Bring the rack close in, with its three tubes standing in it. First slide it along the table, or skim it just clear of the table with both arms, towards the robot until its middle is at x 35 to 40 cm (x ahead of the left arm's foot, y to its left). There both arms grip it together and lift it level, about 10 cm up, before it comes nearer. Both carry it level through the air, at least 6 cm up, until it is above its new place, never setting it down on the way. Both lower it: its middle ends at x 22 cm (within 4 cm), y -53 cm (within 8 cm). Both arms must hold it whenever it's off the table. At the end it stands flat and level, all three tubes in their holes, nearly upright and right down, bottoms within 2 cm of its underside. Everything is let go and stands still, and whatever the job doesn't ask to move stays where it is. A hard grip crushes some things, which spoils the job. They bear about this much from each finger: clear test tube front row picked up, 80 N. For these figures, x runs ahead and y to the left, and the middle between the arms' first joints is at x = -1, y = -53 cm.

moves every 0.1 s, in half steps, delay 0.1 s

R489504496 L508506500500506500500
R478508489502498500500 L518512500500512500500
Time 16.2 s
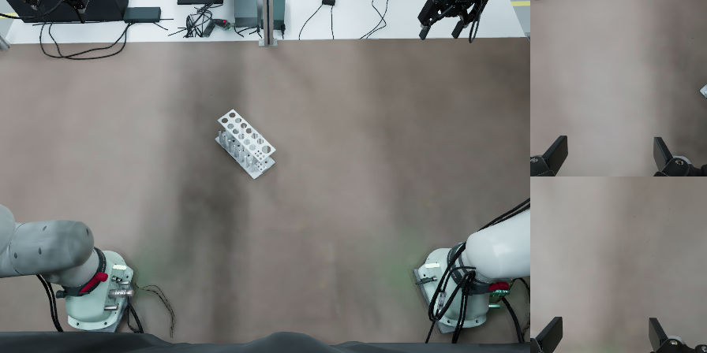C564 R609659425495599487599507513088e630594316 L370643426494600497600505492089e370591309

R446520476504492499500 L545528501502528498500
R418528462506490499500 L567544504502544498500
R387538443508486500500 L591560503505560497500
R372540428511484498500 L609572499505570497500
R366544418513484499500 L615576496505574495500
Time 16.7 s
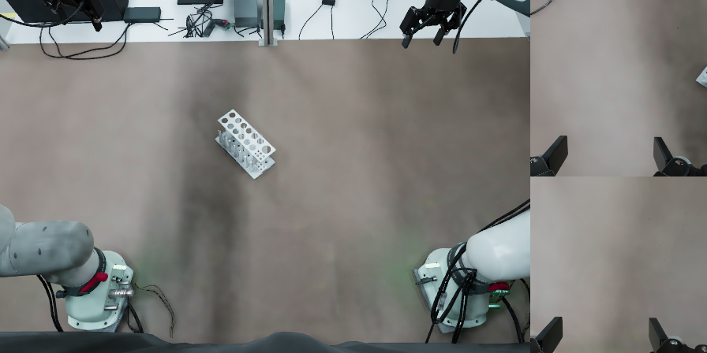C564 R593666422495599488598507521088e628593313 L382651428494600499593505465089e372591309

R369544415515484499500 L619576491503576495500
R375546416515484499500 L615576490504576493500
R378548419515486499500 L613576489504578493500
R381550423515486499500 L612578493504578493500
R381552427515484499500 L611580495504578493500
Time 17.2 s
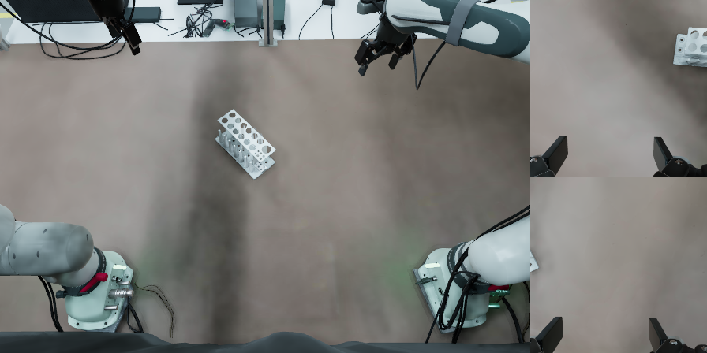C564 R565676408495600495594506534088e625592306 L404667427497600502565504424089e374591309

R382554432515484499500 L613582498502578492500
R381554434515484499500 L615586500500578492500
R382558440515484499500 L614588502500578492500
R379562445515484499500 L614590504500576492500
R378568451515484499500 L614592504498576491500
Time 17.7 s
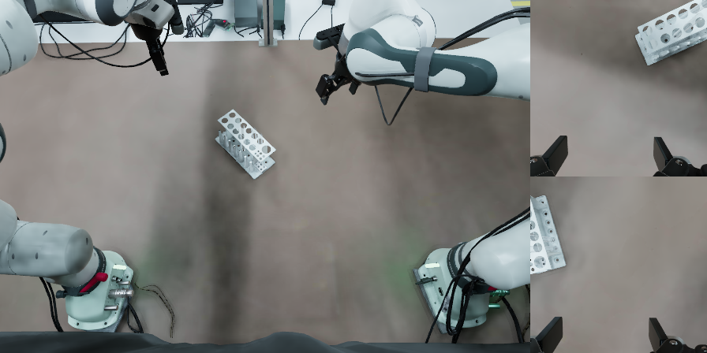C564 R543686396494600501589505544088e621592305 L422681426501600503525503403089e377593313

R374574457515484499500 L612594502497578493500
R372580458512484501500 L608596501497578493500
R371584462512484501500 L606598502497578493500
R372590466512484503500 L601600505499578494500
R371592472512484503500 L596602508499578496500
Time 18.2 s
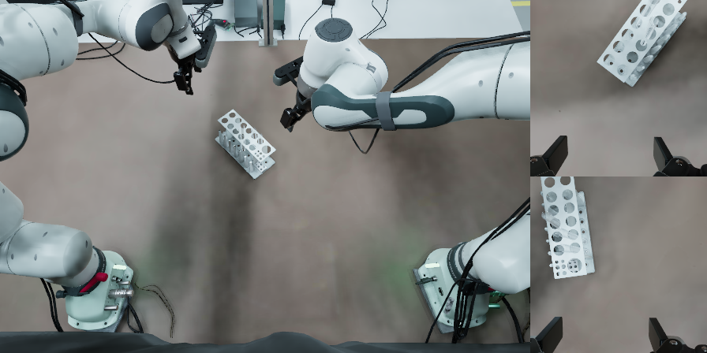C564 R516702384492599508583502556088e612596311 L443702423506600498470500404089e381598325

R379594482510484502500 L586600508498574498500
R388596490509486504500 L578598509498570498500
R409588503507488504500 L563586510500560498500
R428580513507490504500 L549574511501552496500
R453558520508494502500 L532552511502538498500
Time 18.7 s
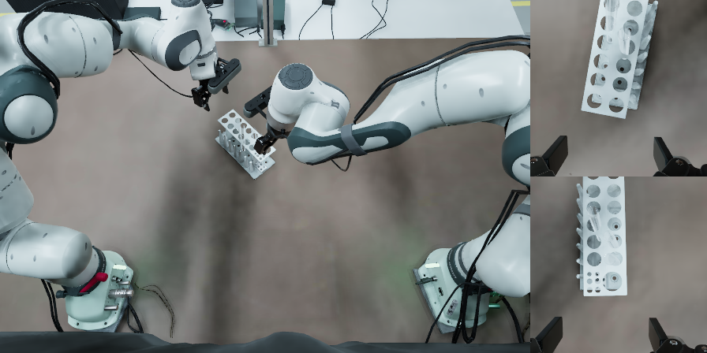C564 R499721379488599511576502565088e602602320 L456721421506600493434499425089e385606336

R468538524506498501500 L522532513502528498500
R479514520 L514514513504516499500
R486500515 L511500515504510499500
R489492514506500499500 L509496514504506501500
R490490510506500499500 L509494514504506501500
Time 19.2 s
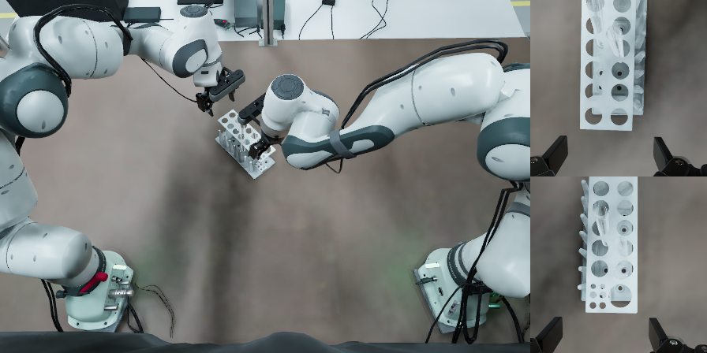C564 R496726381487599511575502566088e598606324 L458726421506600492427499432089e386609340

R492492510 L508496512
R492494509 L508496510
R494494509 L506498510
R497498505 L507500508
L503502505
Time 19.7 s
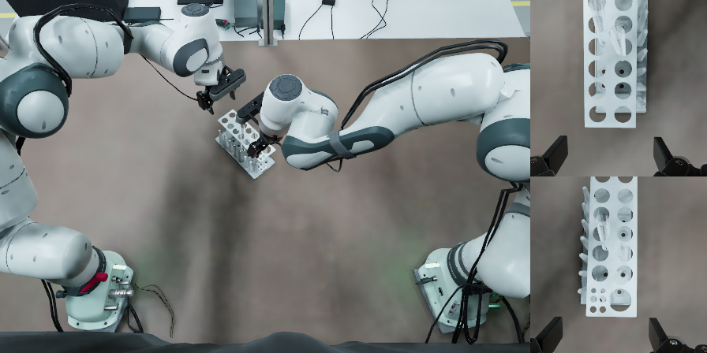C564 R495725382487598514575500567088e597607324 L459725422505600494425500434088e386609341

hold
hold
hold
hold
L498498498
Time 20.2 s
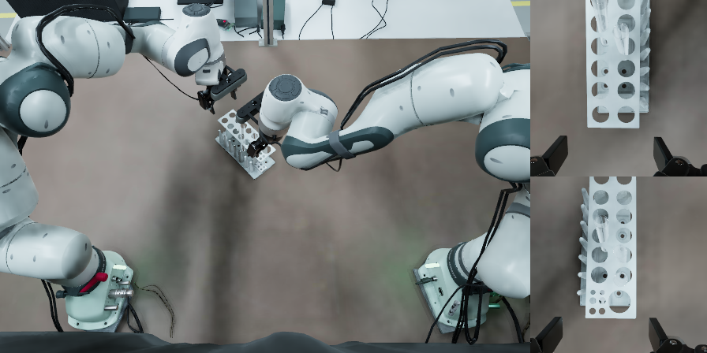C564 R495725382487598514575500566088e597607324 L459726423506600494425500434088e387610341

L497498497
L497498497
L497498497
L497498497
R500508500 L501506494
R500516502 L504514493
R497540505 L511540488
R494562509 L516566483
R492570510 L515576487
R490568508 L512576492
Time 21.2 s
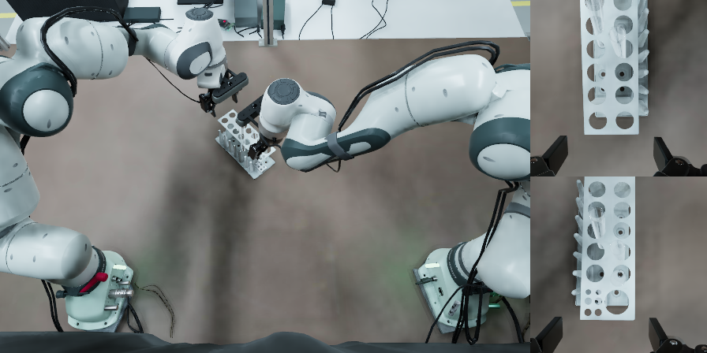C564 R495732383489598514575499566088e595609326 L460731421504600492423498436088e387611343

R490556506 L506564499502494498500
R491542504 L503550503502492498500
R491528504 L501536504504492499500
R491518502 L501526504504492499500
R493510503 L503518503504494499500
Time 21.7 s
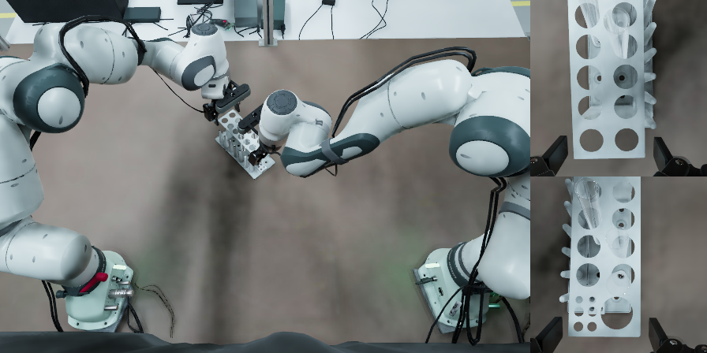C564 R495741383489599513575499566088e592613329 L461740420505600491424498435088e389615346

R493506503 L503514503504494499500
R495502503 L503512503504494499500
R495502503 L503510503504494499500
R495500503 L503508503504494499500
R495500503 L503508503504494499500
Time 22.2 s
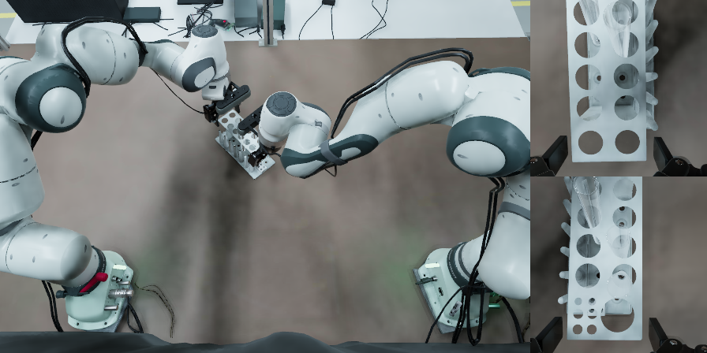C564 R495742383489598514575499566088e591614330 L461741420505600492424498435088e389616347

R496502501 L502508500504496499500
L498506498
L498504498
hold
L498496500
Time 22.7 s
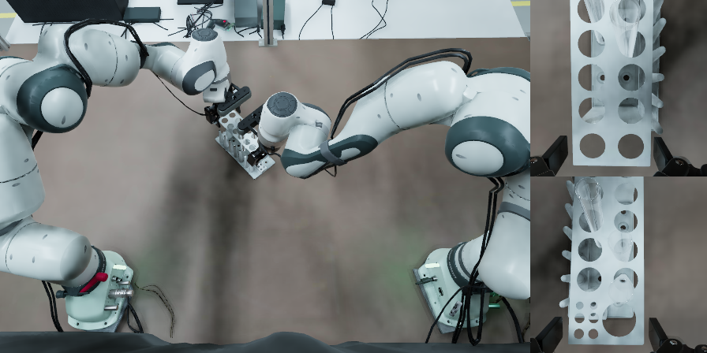C564 R494742383488598514575500566088e591614330 L462743421506600494425500434088e389616347

L498496500
L498496500
L498496500
L498496500
L498496500
L498496500
R502498498500500500460 L498496500500500500460
R502498498500500500460 L498496500500500500460
R502498498500500500460 L498496500500500500460
R502498498500500500460 L498496498500500500460
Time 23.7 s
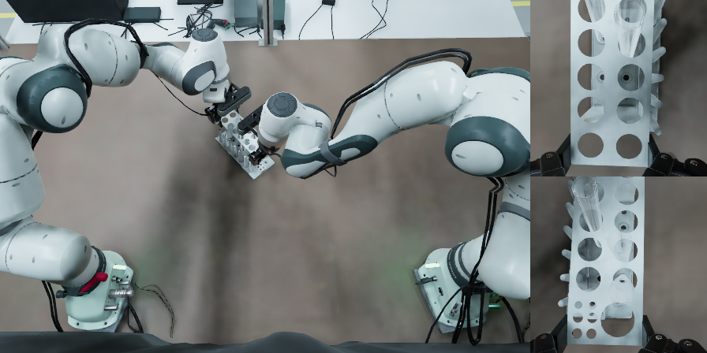C564 R494742383488598514575500566071e591614330 L462742421506600494425500434072e389616347

R510496494500496500460 L499494487500496500460
R515492489500492500460 L498490479500492500460
R531490472500480500490 L503488447498480500490
R548488457498470500490 L505488419498468500490
R561488446498460500490 L511490394498460500490
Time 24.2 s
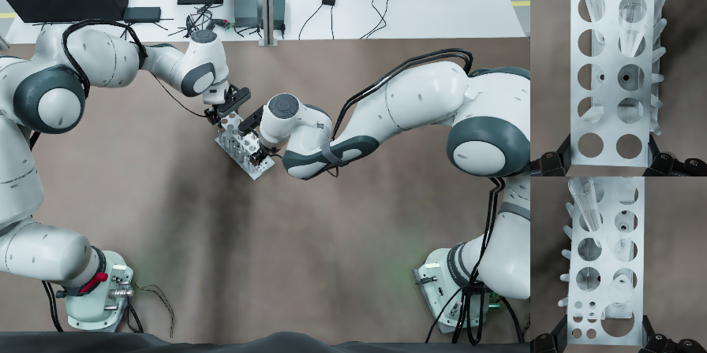C564 R495742382486598514571500570071e593612329 L461742418505600495429500430072e389613344

R569488437498456500490 L516490379498456500490
R561480444498464500490 L517482393497462497490
R549472453498470500490 L515474411497470497490
R533448472498482500490 L512450443497482497490
R521426486498488500490 L509428469497488497490
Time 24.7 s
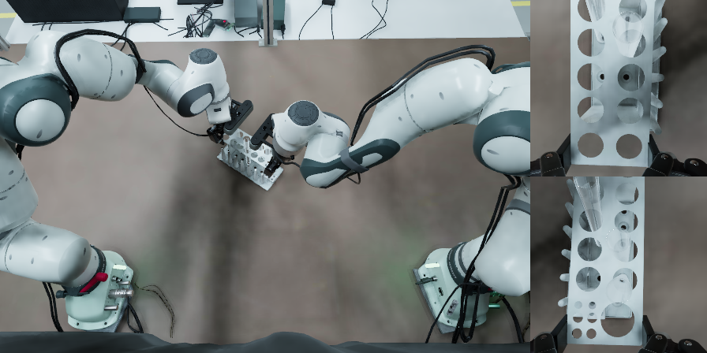C564 R503740373484598511556500583071e599607326 L462740401506600497444500417072e389605335

R516406493498494500490 L506408483497494497490
R513392495 L507396487497496497490
R512388490 L507392487495498497490
R511388488 L507394487495498497490
R510410490 L509416488493500496490
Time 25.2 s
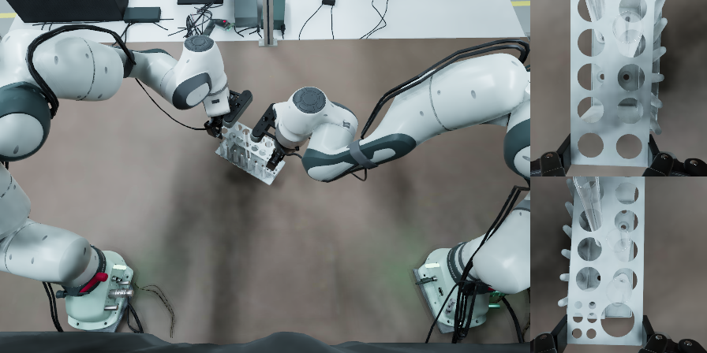C564 R504725373484598512553499585071e605601320 L462724400505600498447501415072e387600326

R510430492 L508436490493500496490
R510456492 L508464491493500496490
R510474494494500499490 L508482493491500496490
R509484496494500499490 L507492495491500496490
R509486496492500498490 L507496495491500496490
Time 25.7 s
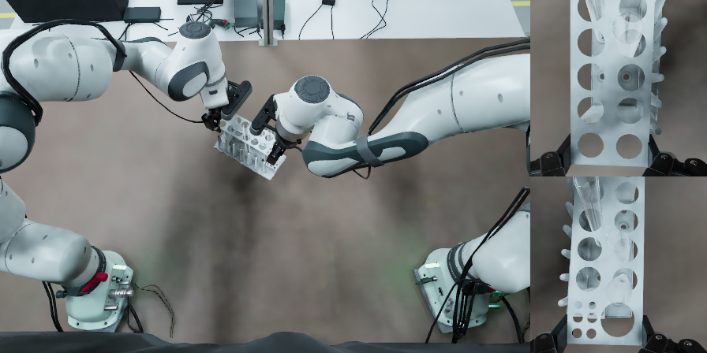C564 R504717373484598513553498585071e608598316 L463716400505600500447502415072e386597321

R509486496492500498490 L507496495491500496490
R509486496492500498490 L507496495491500496490
R509488498 L507494497493500496490
R506490499 L506496501495502497490
R506496501 L505498503
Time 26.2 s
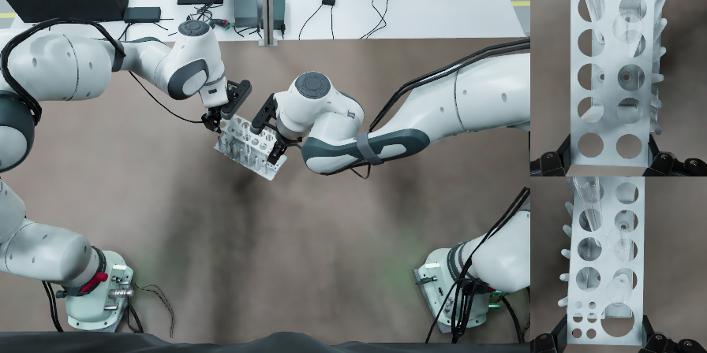C564 R505716372484598510552500585071e609598315 L463716399507600496447500415072e385597321

R504500501 L503502505
R504504501 L502504502
R502504500 L500504502
hold
hold
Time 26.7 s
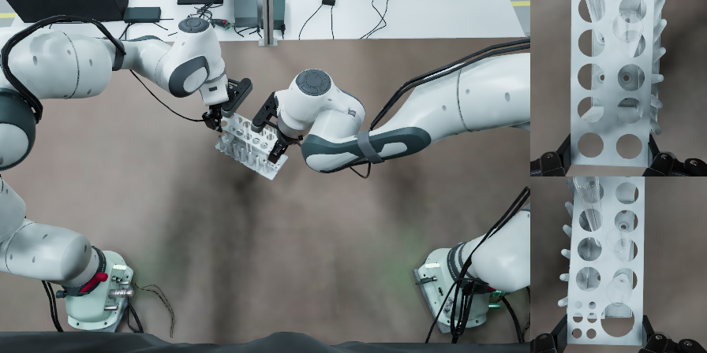C564 R505715372484598509553500585071e609597315 L464716399508600495447500415072e385597322

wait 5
R503502495502496500490 L498502489500496500490
R509502488502494500490 L501502478500494500490
R523502468502484502490 L508502444500484500490
R537502451502474500490 L513500413500474500490
R553498434504464501490 L522494378504464501490
R564492422506456501490 L529486355506456501490
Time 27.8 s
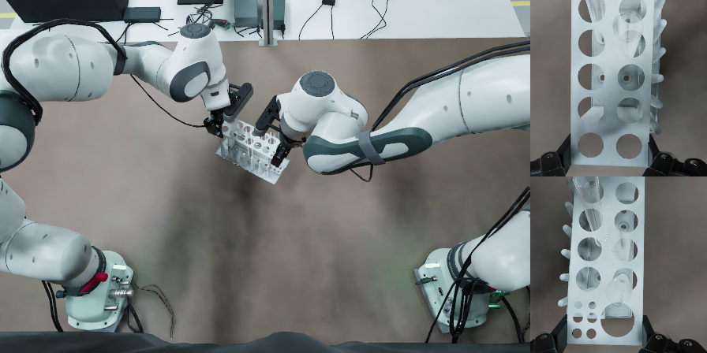C564 R509717368484599505547503588071e611596312 L465718391508599492453497412072e386596318

R566486414508452502490 L533482339508452502490
R564484413510452502490 L536480334510452500490
R556488422512456503490 L533486347511456498490
R547494432511460504490 L529494363511460498490
R532522454511470504490 L521522402511470498490
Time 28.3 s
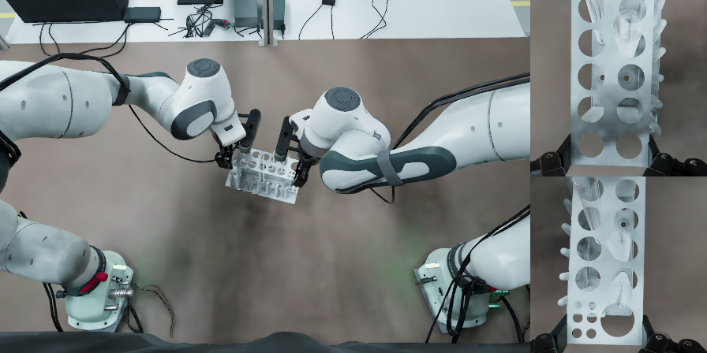C564 R519718353483599500524505597071e616592301 L471718366507600494476495403072e386592305

R520546472511478504490 L514548434509478498490
R509570488509486504490 L506576464507486497490
R503586497505490503490 L500594482507492497490
R500596502504494501490 L498604491504494499490
R499600504 L497608495
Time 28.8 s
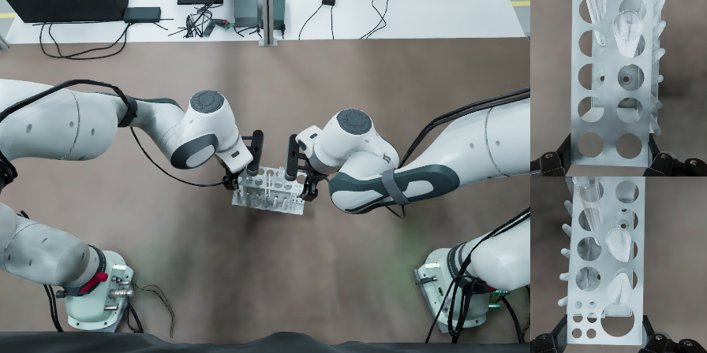C564 R523728348481598502514501599071e615593301 L474728355509600498486499401072e387592304

R498588502 L495594497
R496572501 L495578497
R496552499 L495558495
R496536499 L495540495
R496520501 L495524497
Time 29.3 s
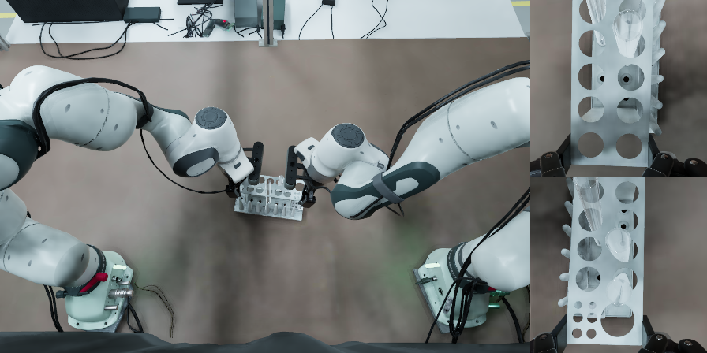C564 R523741348481598501513502599071e610596312 L474741356509600497487498401072e391596316

R496510501 L495514497
R498504502 L495508497
R498506500 L495508495
R498506500 L495508495
R498504498 L495508493
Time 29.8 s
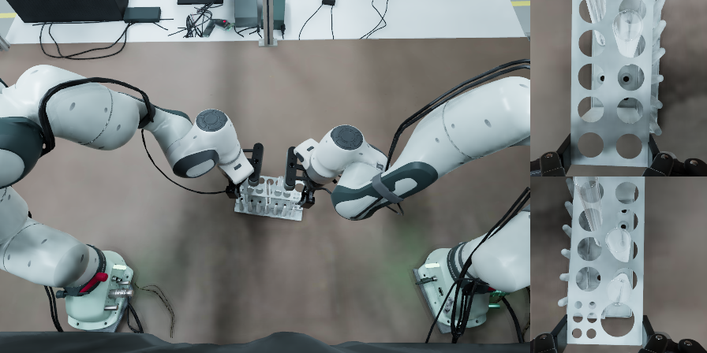C564 R523742349481598502513501599071e609597313 L474742356509600498487499401072e392597317

R497504497 L495508493
R497504497 L495506493
R497504497 L497504495
R498504498 L497502497
R498504498 L497502497
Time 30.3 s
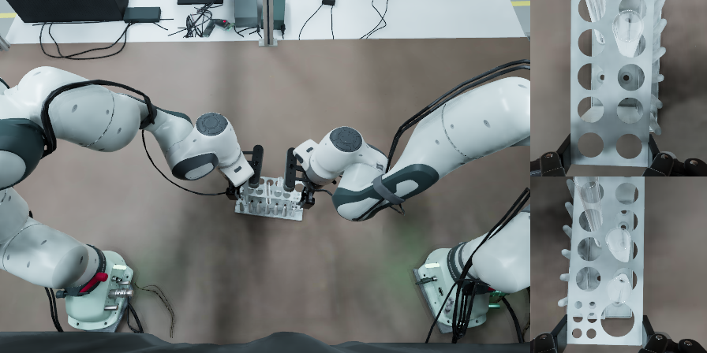C564 R523742349482598503512500599071e609597313 L474743355509600499488500401072e392597317

R498504498
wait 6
R498502498500500500517 L498500498500500502517
R500502498500500500517 L498500498500500502517
R500502498500500500517 L498500498500500502517
R498500500500500500512 L500498498500500500513
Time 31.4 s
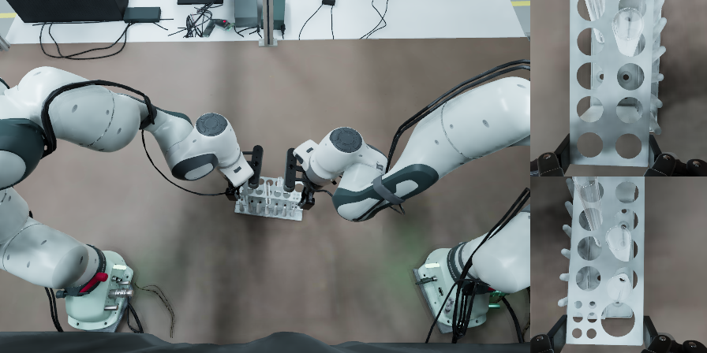C564 R523743348482598502513501599088e609597314 L472744354507600498488499401089e392597317

R493482505 L513482507
R492466507 L520468512
R492442507 L520444512
R494420507 L518422512
R503400505 L512404511
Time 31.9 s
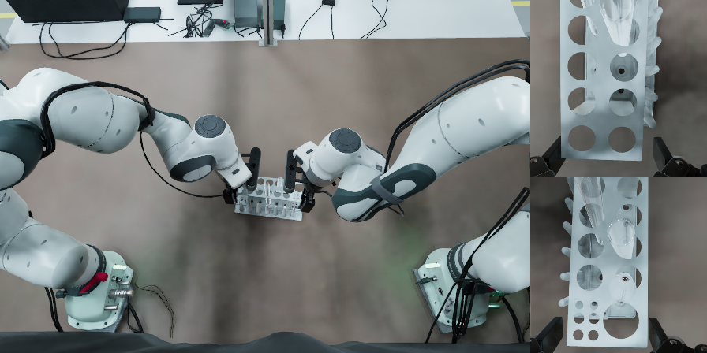C564 R522742348481598501514502599088e609597313 L471742354507600498489499401088e391596314

R511388506 L506392511
R516396503504496499500 L502404511
R518412502504494499500 L500418508
R516438499 L503444505
R515458497 L505466503
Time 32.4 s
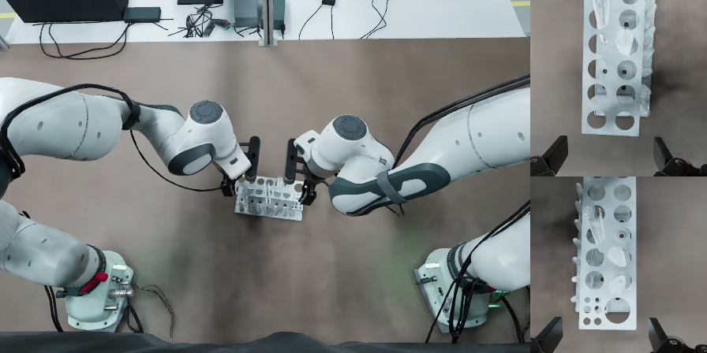C564 R522729349481598502514500599088e614593304 L471729355507600500489501401088e387592304

R513474495 L508480502
R511480494 L508486500
R511480494 L508486500
R511478494 L510486500497504495500
R511478496 L510486502
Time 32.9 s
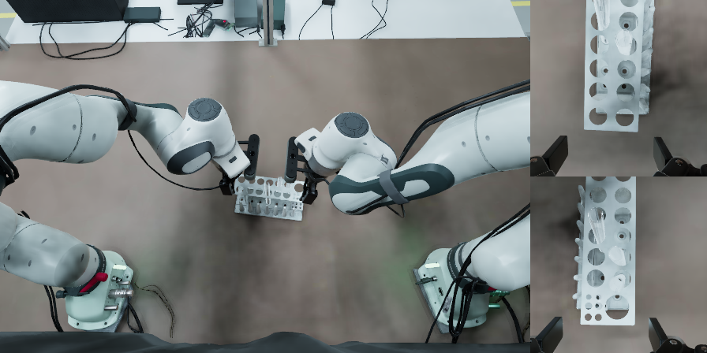C564 R523728348482598502513501599088e615592301 L471728355508600499488500401088e387591302

R509482498 L507486504
R506488499 L507488504
R504496499 L505490503
L504494501
R498504500
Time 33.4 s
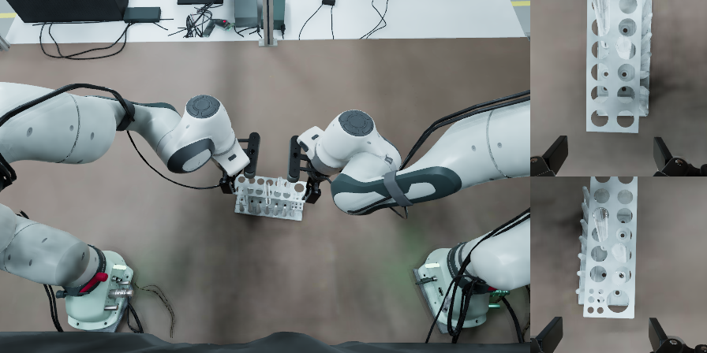C564 R525725348482598503512499599088e617592297 L472726355509600499487500401088e386591301

R496504501
R496504501
R496502501
R494502501
R494502501
R494502501
R494502501
R494502501
R494502501
R494502501
R494502501
R494502501
R496502501
R496502501
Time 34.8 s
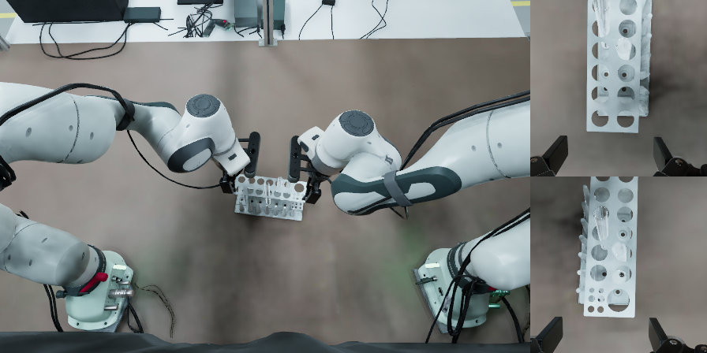C564 R524726348482598502512500599088e617592298 L472726355509600499487500401088e386591301

hold
hold
hold
hold
hold
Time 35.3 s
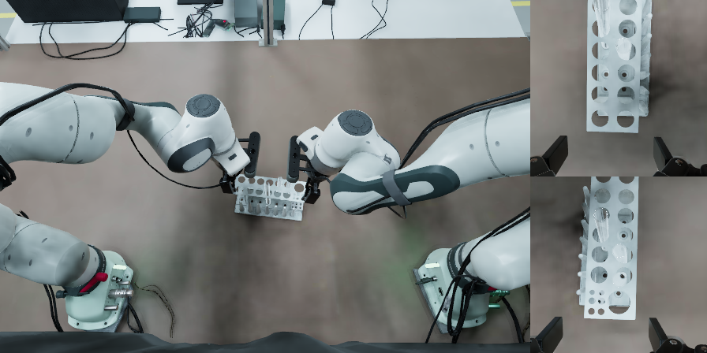C564 R524726348482598502512500599088e617592298 L472726355509600499487500401088e386591301

done
